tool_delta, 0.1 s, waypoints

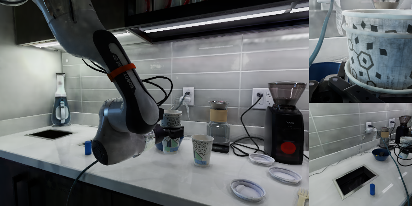R 80 162 657, 64 0 77, 77 -1 -64, 84. Camera 317, 0 9 100, 100 0 0

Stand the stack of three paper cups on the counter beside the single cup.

R460495563500497501500
